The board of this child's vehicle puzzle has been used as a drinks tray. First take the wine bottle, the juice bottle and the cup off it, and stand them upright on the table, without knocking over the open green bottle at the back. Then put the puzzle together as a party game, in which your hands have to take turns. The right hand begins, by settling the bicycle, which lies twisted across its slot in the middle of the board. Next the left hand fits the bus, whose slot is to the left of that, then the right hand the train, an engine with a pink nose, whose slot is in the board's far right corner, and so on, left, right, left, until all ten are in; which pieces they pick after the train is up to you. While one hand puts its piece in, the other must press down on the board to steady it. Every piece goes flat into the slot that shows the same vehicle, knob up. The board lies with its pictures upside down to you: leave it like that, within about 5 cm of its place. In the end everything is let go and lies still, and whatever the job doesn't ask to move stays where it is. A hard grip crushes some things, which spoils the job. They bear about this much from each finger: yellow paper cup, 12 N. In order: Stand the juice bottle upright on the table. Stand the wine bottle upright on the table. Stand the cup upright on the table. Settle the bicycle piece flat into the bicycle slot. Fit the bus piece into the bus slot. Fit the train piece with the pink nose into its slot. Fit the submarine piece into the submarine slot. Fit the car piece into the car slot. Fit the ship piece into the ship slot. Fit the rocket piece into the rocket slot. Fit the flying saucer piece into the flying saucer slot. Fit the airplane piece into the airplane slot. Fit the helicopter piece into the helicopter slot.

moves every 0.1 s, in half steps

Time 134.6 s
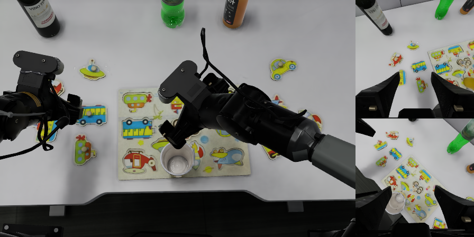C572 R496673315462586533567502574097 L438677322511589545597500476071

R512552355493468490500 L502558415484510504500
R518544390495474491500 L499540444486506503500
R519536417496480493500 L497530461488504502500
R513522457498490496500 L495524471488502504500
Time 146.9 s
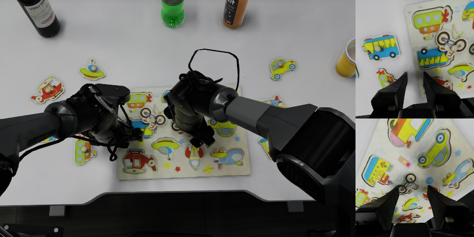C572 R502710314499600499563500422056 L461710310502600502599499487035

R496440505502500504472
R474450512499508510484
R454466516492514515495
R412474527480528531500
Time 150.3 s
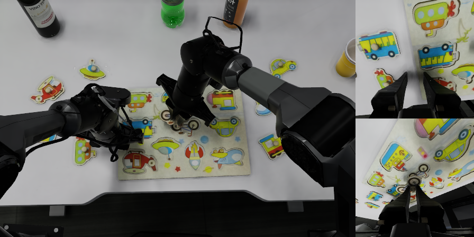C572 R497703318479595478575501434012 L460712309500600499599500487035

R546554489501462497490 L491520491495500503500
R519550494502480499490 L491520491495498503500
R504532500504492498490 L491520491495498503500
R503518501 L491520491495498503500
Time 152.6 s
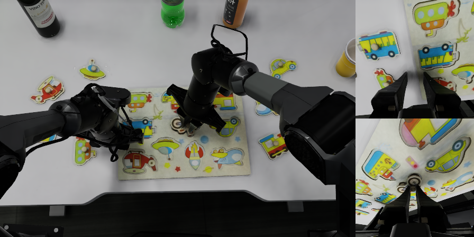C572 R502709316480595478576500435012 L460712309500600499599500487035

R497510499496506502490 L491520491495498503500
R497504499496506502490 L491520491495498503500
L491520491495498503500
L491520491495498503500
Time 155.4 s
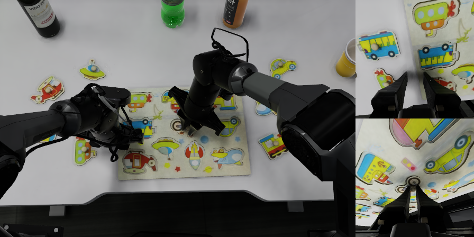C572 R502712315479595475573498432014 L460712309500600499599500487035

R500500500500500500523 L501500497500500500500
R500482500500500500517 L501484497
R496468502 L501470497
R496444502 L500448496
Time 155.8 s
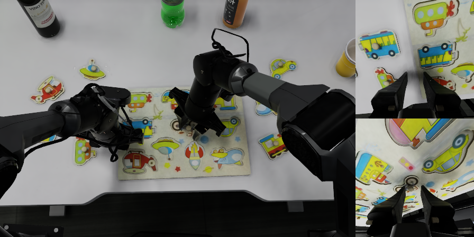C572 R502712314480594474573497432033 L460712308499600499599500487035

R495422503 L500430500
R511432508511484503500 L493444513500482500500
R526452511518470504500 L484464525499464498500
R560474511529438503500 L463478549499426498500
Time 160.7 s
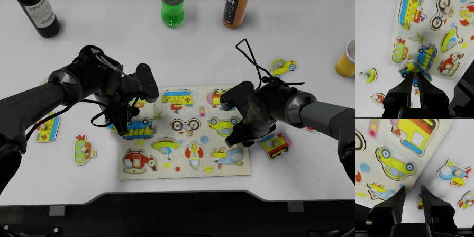C572 R537713312501600498586500551034 L465701321500600500523500403012

R504522486494500497500 L547490482505646504490
R504524486494500497500 L547490482505646504490
R504522486494500497500 L540514485505622504490
R504522486494500497500 L535538488504600503490
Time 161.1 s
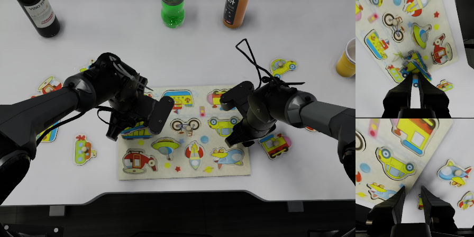C572 R537713312501600498586500551034 L470701317500600501457501410012

R504522486494500497500 L522552495503560501490
R504522486494500497500 L513552500503534501490
R504522486494500497500 L506534499503514501490
R504522486494500497500 L504516500503508501490
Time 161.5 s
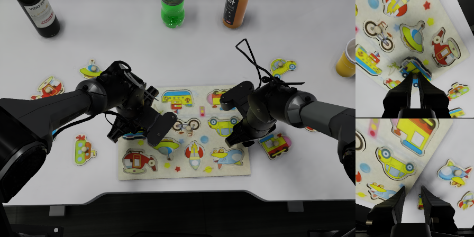C572 R537713312501600498586500551034 L472709317500600501437501422012

R504522486494500497500 L504502498503506501490
R504522486494500497500 L504500498501506502490
R504522486494500497500 L504500498501506502490
R504522486494500497500 L504498498501506502490
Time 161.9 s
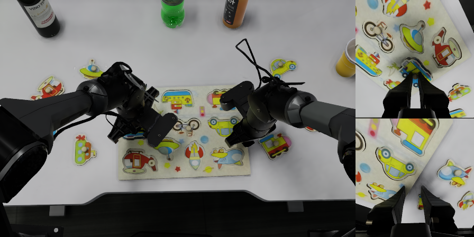C572 R537713312501600498586500551034 L472710317500600502437502423012

R504522486494500497500
R504522486494500497500
R504522486494500497500
R504522486494500497500
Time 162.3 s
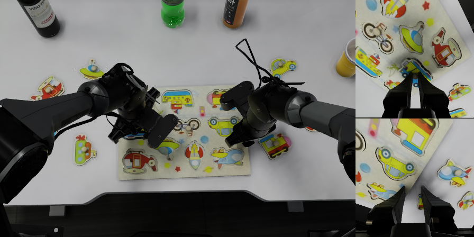C572 R537713312501600498586500551034 L473710317500600502436502423012

R504522486494500497500
R504522486494500497500 L499502498498502501490
R504522486494500497500 L496506493
R504522486494500497500 L493512492496502502490
R504522486494500497500 L493516492495500503490
R504522486494500497500 L493516490496500505490
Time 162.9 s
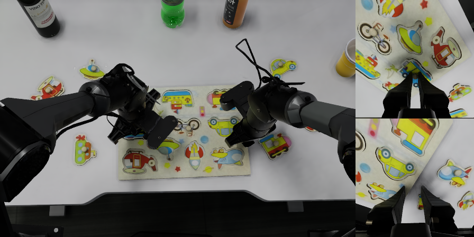C572 R537713312501600498586500551034 L472711316499600501435500424012

R504522486494500497500 L493512492
R504522486494500497500 L495506496
R504522486494500497500 L497504495
R504522486494500497500 L497504495
R504522486494500497500 L497506495
R504522486494500497500 L497504495
R504522486494500497500 L497504495
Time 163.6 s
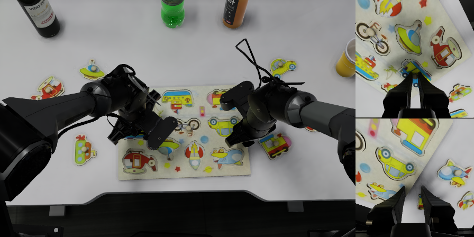C572 R537713312501600498586500551034 L472712316498600501434500425012

R504522486494500497500 L497504495
R504522486494500497500 L497504495
R504522486494500497500 L498504496
R503512494496500497500 L499502498498500501523
R504500500500500500500 L499500498500500500523
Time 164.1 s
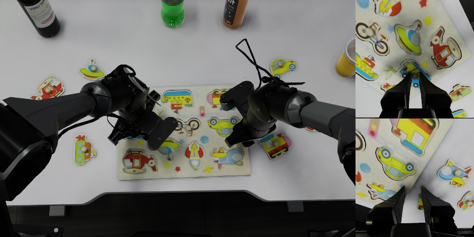C572 R537713312501600498586500551034 L472712315498600500435499424024

R502486499 L500482500500500500517
R500470496 L505466504
R500450496 L506444506
R501438493 L506424506
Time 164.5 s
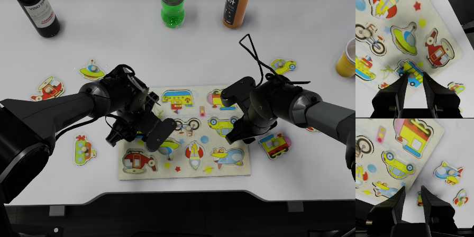C572 R536709313500600500586500551034 L471710314496600499434497425033

R510454490495512498500 L503434510504484495500
R517476489495522498500 L500454509504468495500
R533492485494548501500 L490470507504436495500
R546496484494570501500 L482476505506410494500
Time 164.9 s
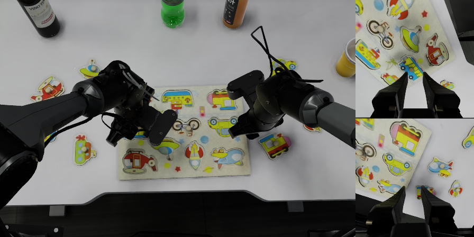C572 R539702313500600500593500538034 L470704314496600499451497413033

R560498477494592501500 L476478502506388494500
R564500472494602501500 L474480503508378493500
R560518472494598501500 L473482505507374492500
R554536473495590503500 L473482505509372491500
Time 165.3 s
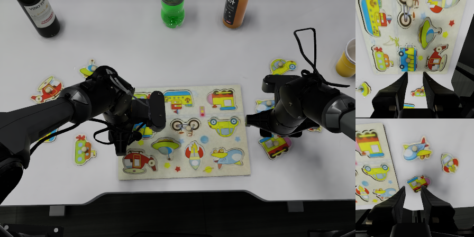C572 R549702310500600499599500487034 L466704311496600498515498401033

R532554480496558502500 L473482505509374491500
R516564487498532501500 L475484504509376491500
R503558489496514502500 L483506507507402492500
R501548490496506500500 L488530511507424492500
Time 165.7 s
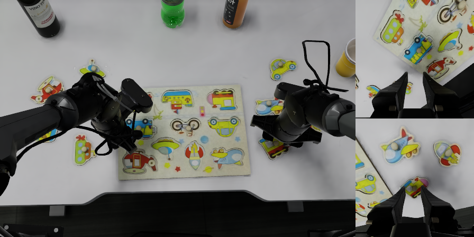C572 R552710308499600500595501469034 L462704310498600498567500426033

R503530489496504500500 L496536514508458493500
R503520489 L501534515506478494500
R502512487 L503518514504490495500
R502512487496504500500 L504502516504496495500
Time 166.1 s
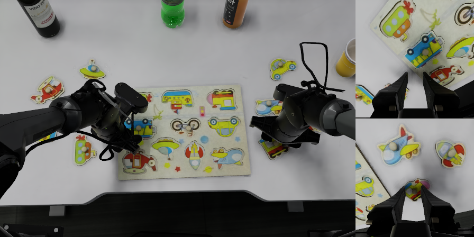C572 R552712309499600500595501468034 L461711310499600499578500438033

R504510486496504500500 L504494516505496497500
R504510486495504498500 L501492515505498497500
R503508489 L501492515505498497500
R501506493 L501492515505498497500
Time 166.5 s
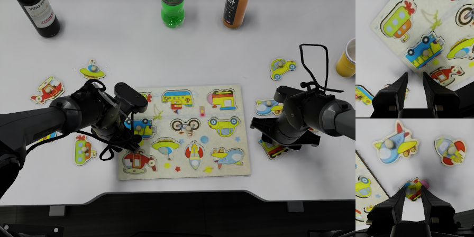C572 R552713308499600499594500467034 L461711310499600500579500439033

R499502494 L502494512
R500502496 L503494510
L503494510
L504494507
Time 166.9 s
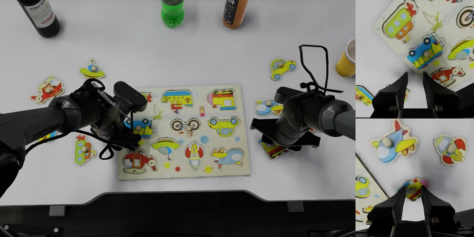C572 R553713307499600498594500466034 L461711311500600500579500439033

L503494505
L503494505
L502496504
hold
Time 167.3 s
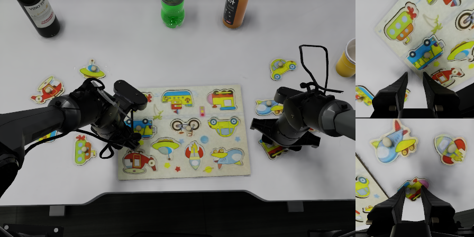C572 R553713307499600498594500466034 L461710311500600501579501439033

hold
hold
R500500500500500500467 L499506498498500501500
R500500500500500500467 L497512495496500502500
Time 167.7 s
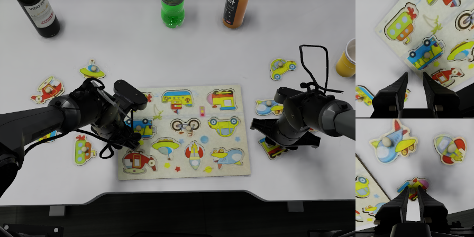C572 R553713307499600498594500466015 L462710311500600501579501439033

R499484498500500500481 L496514493
R499468498500498500489 L495518491495500503500
R498446501500500500489 L492528486489500506500
R497430504501498502489 L488536482486500508500
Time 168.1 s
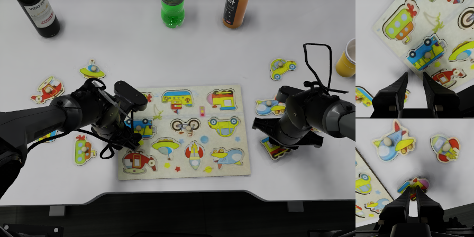C572 R553709306500600497594499466012 L461712311499600500579501439033

R488442516503478501490 L491528484489500506500
R483464523503460501490 L492522486491500505500
R468478538503420501490 L492522486493500504500
R460480551503392501490 L492522486493500504500
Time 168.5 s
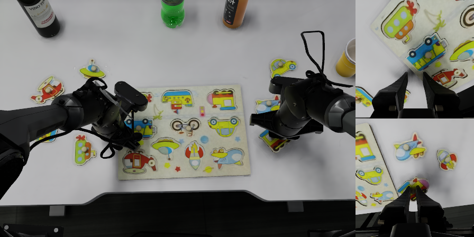C572 R550704311500600498600500492012 L461712311499600499579501439033

R451484556503370501490 L492522486493500504500
R449484557503362501490 L492522486493500504500
R445486555503358501490 L492522486493500504500
R444486553503356501490 L493522488493500504500
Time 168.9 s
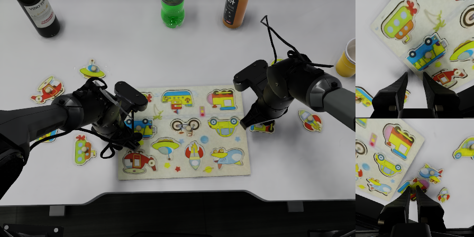C572 R543702319500600498584501554012 L461712311499600499579501439033

R443486549502356499490 L492522486493500504500
R442486547504356498490 L492522486493500504500
R442488545504358500490 L492522486493502504500
R443490542504358500490 L492522486493500504500
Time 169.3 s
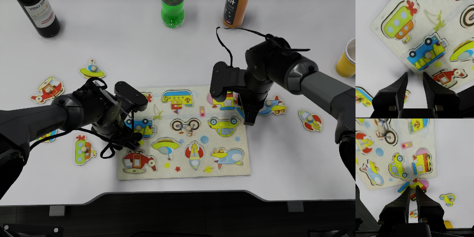C572 R533702328501600500510500599012 L461712311499600499579501439033

R442490540504358498490 L492522486493500504500
R440490537504358498490 L492522486493500504500
R450514529504382498490 L493522488493500504500
R459540525504404498490 L492520486493500504500
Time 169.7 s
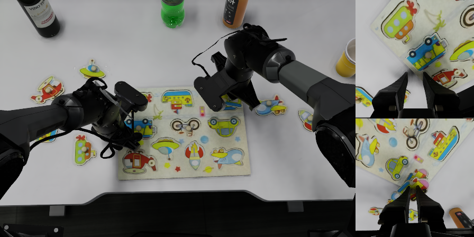C572 R525702333501600501446499584012 L461712311499600499579501439033

R474552514503444501490 L492520486493500504500
R483548511504470503490 L492522486493500504500
R490524510506488503490 L492522486493500504500
R492508507504496503490 L492522486493500504500
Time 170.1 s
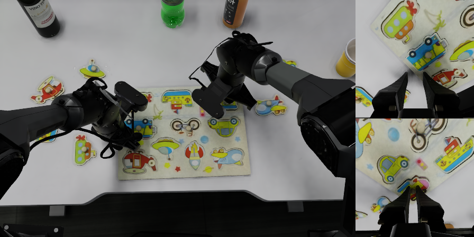C572 R522711334501600502429500570012 L461712311499600499579501439033

R494498506 L492522486493500504500
R496496505 L492522486493500504500
R494496506 L492522486493500504500
R494494506 L492522486493500504500
R496494505 L492522486493500504500
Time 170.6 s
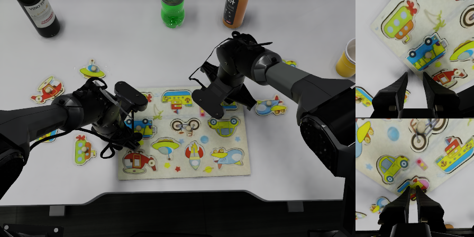C572 R522711334501600502428499570012 L461712311499600499579501439033

R495496503 L492522486493500504500
R495496503 L492522486493500504500
R496496502 L492522486493500504500
R498496501 L492522486493500504500
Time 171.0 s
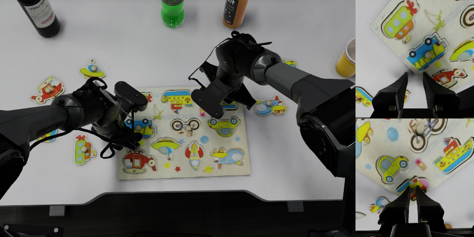C572 R522711335500600502428499569012 L461712311499600499579501439033

R498498501 L492522486493500504500
L492522486493500504500
R502502499 L493522488493500504500
R504506495499500498490 L492522486493500504500
R506512494496500497490 L492522486493500504500
R507516492495500496490 L492522486493500504500
R507518492495500496490 L492522486493500504500
R505514493 L492522486493500504500
R504510495 L492522486493500504500
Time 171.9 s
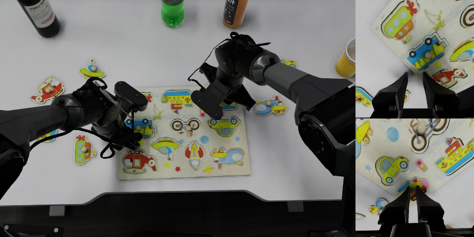C572 R522712334501600501428500569012 L461712311499600499579501439033

R504508495 L492522486493500504500
R505508497 L492522486493500504500
R505508497 L492522486493500504500
R505508497 L492522486493500504500
R504504498 L492522486493500504500
R503504496 L492522486493500504500
R503504496 L492522486493500504500
R504504498 L492522486493500504500
R503504496 L492522486493500504500
R503504496 L492520486493500504500
R503504496 L492522486493500504500
R503504496 L492522486493500504500
R502502499500500500524 L496510493496500502500
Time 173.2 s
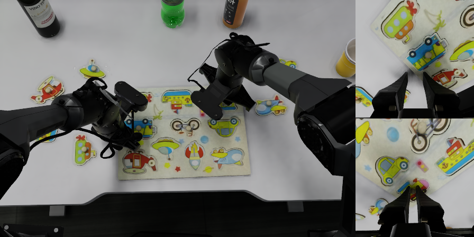C572 R522713334501600501428501569014 L461712311499600499579501439033

R500500500500500500524 L500500500500500500500
R498484501500500500517 L501486497
R496468502 L502472495
R496446502 L500450496
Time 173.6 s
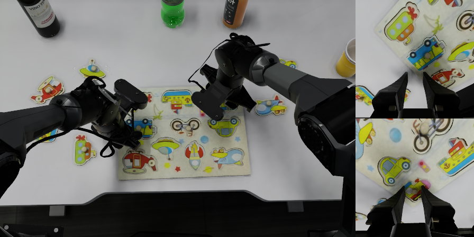C572 R522712333502600499428502569034 L462709312500600501579501439033

R495424503 L498438492
R496430502504516503500 L487454489496490502500
R501450497505532504500 L479476486494480501500
R511468483505566504500 L458492482494456501500
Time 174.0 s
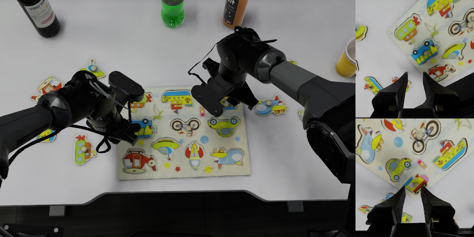C572 R523705332502600499436502577034 L460702312500600502583501444033

R520476469503590505500 L440498478494438501500
R524480464505612504500 L425500466493416499500
R527480465506622506500 L420500461495404498500
R527480465508628507500 L430520463495410498500
